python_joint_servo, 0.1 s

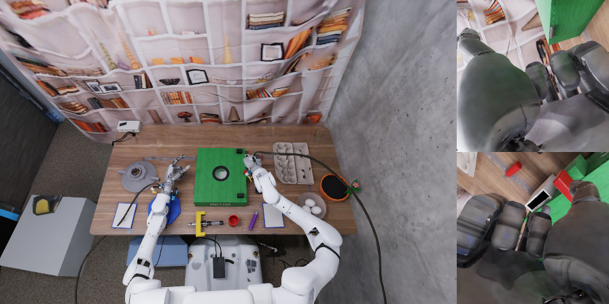R joints -15 -51 -57 -115 -47 -33 48, 607 -151 137, 8 -17 -98, -100 0 -8, 39, tips -52 -140 232, -49 -188 233, -19 -138 132, 1 -142 128, 18 -151 119. L joints 48 28 20 -74 -36 -15 -3, 646 193 146, 37 -93 2, 83 32 -46, 94, tips -91 113 220, -95 225 217, -42 139 132, -21 145 131, -2 149 119. Camera 58 -13 1304, 49 -2 -87, -1 -100 1
right.servo_j([-0.264, -0.890, -0.992, -1.999, -0.826, -0.580, 0.840])
right.gripper.move(0.039)
right.move_thumb(-0.052, -0.140, 0.232)
right.move_index(-0.049, -0.188, 0.233)
right.move_middle(-0.019, -0.138, 0.132)
right.move_ring(0.001, -0.142, 0.128)
right.move_little(0.018, -0.151, 0.119)
left.servo_j([0.842, 0.494, 0.343, -1.289, -0.628, -0.269, -0.057])
left.gripper.move(0.094)
left.move_thumb(-0.091, 0.113, 0.220)
left.move_index(-0.095, 0.225, 0.217)
left.move_middle(-0.042, 0.139, 0.132)
left.move_ring(-0.021, 0.145, 0.131)
left.move_little(-0.002, 0.149, 0.119)

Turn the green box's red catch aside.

right.servo_j([-0.282, -0.881, -1.002, -1.964, -0.826, -0.570, 0.797])
right.gripper.move(0.038)
right.move_thumb(-0.052, -0.139, 0.232)
right.move_middle(-0.019, -0.138, 0.131)
